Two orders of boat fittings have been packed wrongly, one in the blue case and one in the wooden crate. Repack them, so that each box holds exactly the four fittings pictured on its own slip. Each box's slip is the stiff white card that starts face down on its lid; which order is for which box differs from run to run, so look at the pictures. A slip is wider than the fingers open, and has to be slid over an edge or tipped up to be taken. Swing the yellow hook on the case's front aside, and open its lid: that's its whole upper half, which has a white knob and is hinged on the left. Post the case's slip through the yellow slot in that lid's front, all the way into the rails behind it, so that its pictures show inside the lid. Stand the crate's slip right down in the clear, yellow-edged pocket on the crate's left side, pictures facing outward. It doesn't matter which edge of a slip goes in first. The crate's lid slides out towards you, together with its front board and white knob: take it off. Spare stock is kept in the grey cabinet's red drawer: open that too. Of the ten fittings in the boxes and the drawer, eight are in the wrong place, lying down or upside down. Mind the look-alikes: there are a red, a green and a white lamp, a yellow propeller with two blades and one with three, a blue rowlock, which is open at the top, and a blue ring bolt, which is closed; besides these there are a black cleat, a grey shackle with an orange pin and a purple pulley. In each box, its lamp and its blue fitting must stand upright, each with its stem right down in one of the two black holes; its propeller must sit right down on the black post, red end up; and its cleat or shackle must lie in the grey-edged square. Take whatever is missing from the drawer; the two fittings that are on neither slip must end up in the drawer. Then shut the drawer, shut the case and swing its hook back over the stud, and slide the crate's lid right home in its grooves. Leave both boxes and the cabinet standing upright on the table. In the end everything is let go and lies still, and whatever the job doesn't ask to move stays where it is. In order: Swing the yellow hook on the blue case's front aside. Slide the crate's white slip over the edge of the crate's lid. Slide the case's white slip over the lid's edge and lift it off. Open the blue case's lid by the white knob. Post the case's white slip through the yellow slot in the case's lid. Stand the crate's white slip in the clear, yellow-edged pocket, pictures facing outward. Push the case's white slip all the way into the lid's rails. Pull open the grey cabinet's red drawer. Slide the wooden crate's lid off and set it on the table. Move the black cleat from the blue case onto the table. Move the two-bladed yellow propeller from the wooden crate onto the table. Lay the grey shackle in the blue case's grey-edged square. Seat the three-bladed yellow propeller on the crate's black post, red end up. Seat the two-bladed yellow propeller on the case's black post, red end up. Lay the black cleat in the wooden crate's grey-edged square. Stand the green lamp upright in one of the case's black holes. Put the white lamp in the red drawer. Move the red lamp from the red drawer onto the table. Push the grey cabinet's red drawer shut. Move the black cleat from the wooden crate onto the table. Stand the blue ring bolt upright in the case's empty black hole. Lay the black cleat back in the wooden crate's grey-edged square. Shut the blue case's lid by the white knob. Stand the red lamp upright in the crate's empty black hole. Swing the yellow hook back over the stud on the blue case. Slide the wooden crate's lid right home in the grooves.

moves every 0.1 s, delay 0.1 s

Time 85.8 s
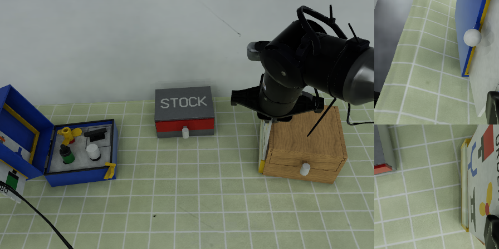C548 R534615349514592537597494476004 L411620319508550586594466511000

R502502504 L505510500
R501502503 L503503500
R501502503 L504502499
R501502503 L504502499
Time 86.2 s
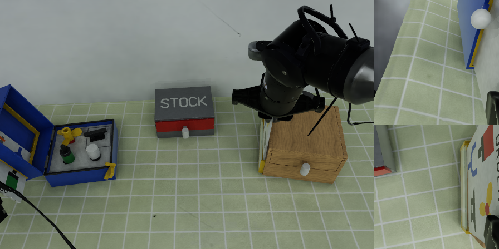C548 R534615349514592538597495476004 L412625320508550586594467511000

R501501503 L504502499
R501504502 L503502499
R501507501501499499497 L502501499
R501509500502499500497
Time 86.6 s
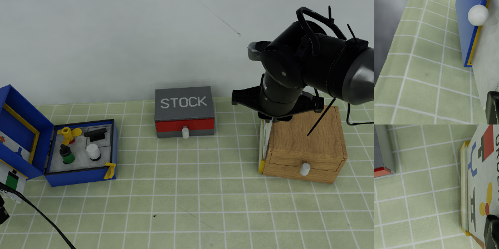C548 R535615350514591538597495476004 L413625319508550586594466510000

R500511498
R500507498
R500502499
hold
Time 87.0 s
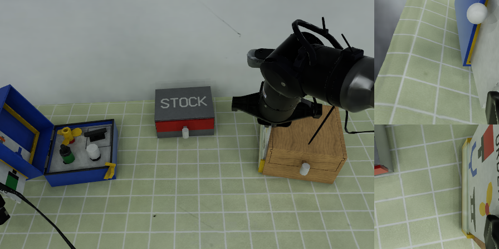C548 R535619350514591539597495477004 L413625319509550586594466510000

hold
hold
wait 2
R500498499
R500498499
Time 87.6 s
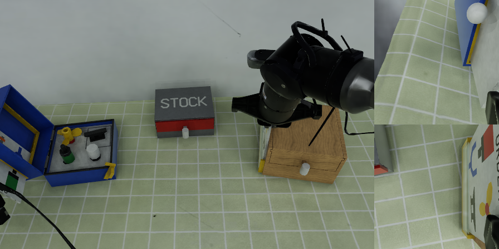C548 R535619350514591539597495477004 L413626319509550586594466510000

hold
hold
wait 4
R500503498501500500497 L499500505
R500506497503500500497 L498500510
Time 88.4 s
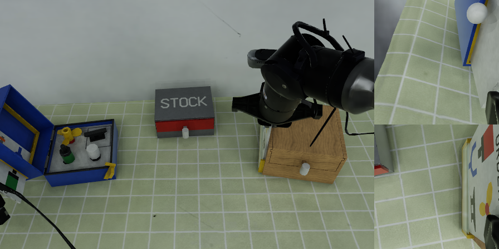C548 R535618349514591540597495477004 L413626319509550586594466510000

R500509496503500500497 L498499515
R499511496503500500497 L496499518
R499513496503500500497 L494500519
R499513496 L494501520
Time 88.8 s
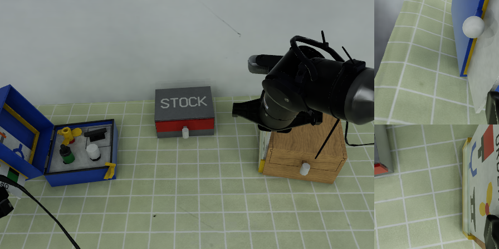C548 R535620349514589543597496477004 L413625323510549587594466509000

R499512497502500500497 L494501521
R499512497 L494501521
R499509498 L494501521
R500506498 L495501520
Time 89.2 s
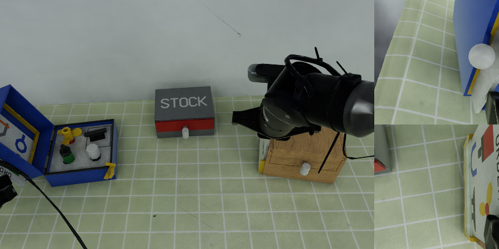C548 R535623348514588546597497477004 L412625330510549587594467509000

R500504499 L495501518
R500504499 L495500515
R500504499 L496501510
R499504499 L497501506
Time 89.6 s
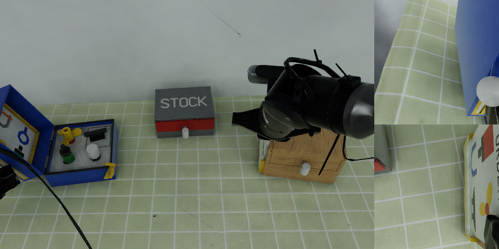C548 R535624348514587547597497477004 L412625335509549587594467509000

R499504498 L498501504
R500504499 L498500503
R500503499 L498500503
R500503499 L498500503
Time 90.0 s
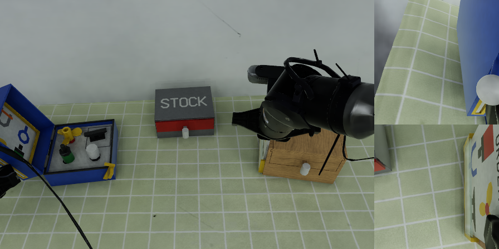C548 R535624348514587547597497477004 L411625336509550586594466510000

R500503499 L498500503
R500503499 L499500502
R500503499 L501500488
R500503499 L504500474500500501500
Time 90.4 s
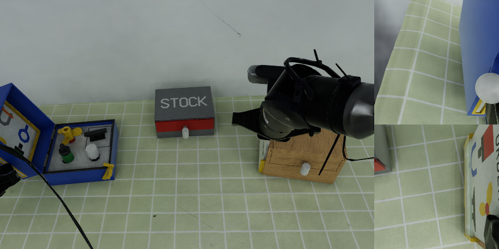C548 R535624348514587547597497477004 L411626336508550586594467510000

R500502499 L523493480501511511500
R500502499 L542485494501523520500
R500502499 L548475514499522524500
R500502499 L546472524495515524500
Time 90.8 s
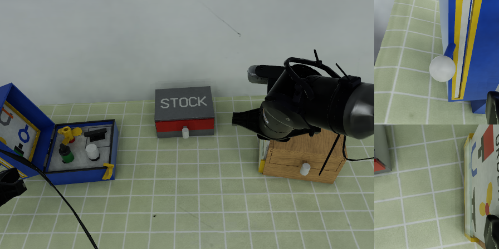C548 R535624348514587547597497477004 L419623333513551585597477499000

R500502499 L534470526493499516500
R500502499 L525470523491486507500
R500502499 L523472513490477497500
R500502499 L525473505489473492500
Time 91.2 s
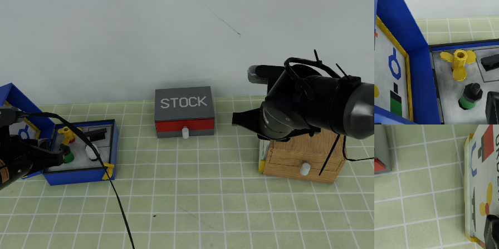C548 R535624348514587547597497477004 L433613342506559580600495496000

L530475495488472491500
L533475488487473492500
L535472481488476496500
L536468478490480501500
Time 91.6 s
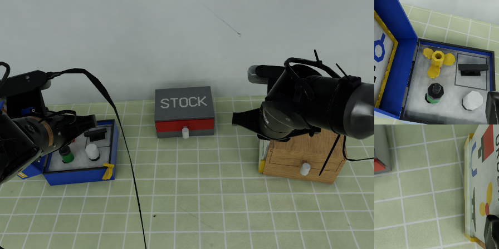C548 R535624348514587547597497477004 L445604343490569572596488525000

L529469481494486506500
L521472486496490510500
L508484492498494508500
L498492496499497506500
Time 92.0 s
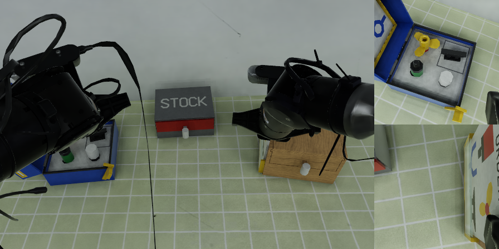C548 R535624348514587547597497477004 L456595339479573565592492539000

L494497499500498504500
L494498501501499504500
L495498501501500503500
L494498501501500503500
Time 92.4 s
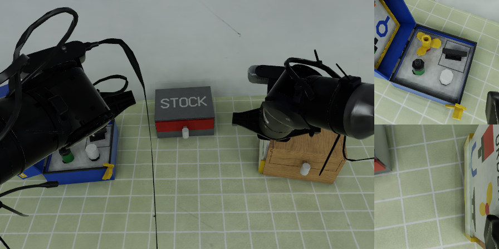C548 R535624348514587547597497477004 L458593338475573564591495541000

L495499500
L496500500
L496500499
L497501499
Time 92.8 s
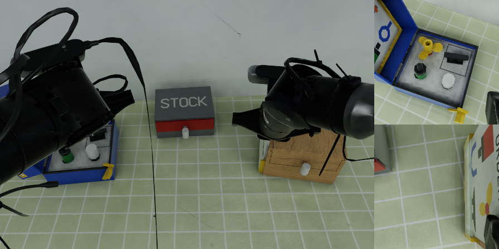C548 R535624348514587547597497477004 L457593339474572565591496540000

L498501499
hold
hold
hold
